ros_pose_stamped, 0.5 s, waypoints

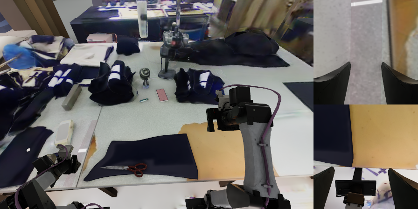R 270 -353 318, 50 -1 -87, -2 -100 0, 87. L 269 444 19, 73 -8 -68, -11 -99 0, 49. Camera -48 -41 853, 68 -5 -73, -8 -100 -1
right_pose: {position: {x: 0.2695, y: -0.3531, z: 0.3180}, orientation: {x: 0.966, y: -0.008, z: 0.258, w: 0.003}}
right_gripper: {position: 0.0870}
left_pose: {position: {x: 0.2686, y: 0.4444, z: 0.0188}, orientation: {x: 0.916, y: -0.050, z: 0.397, w: 0.022}}
left_gripper: {position: 0.0489}

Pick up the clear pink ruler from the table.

right_pose: {position: {x: 0.2786, y: -0.3383, z: 0.3077}, orientation: {x: 0.968, y: 0.005, z: 0.246, w: -0.041}}
left_pose: {position: {x: 0.2733, y: 0.4145, z: 0.0991}, orientation: {x: 0.891, y: -0.121, z: 0.433, w: 0.065}}
left_gripper: {position: 0.0073}
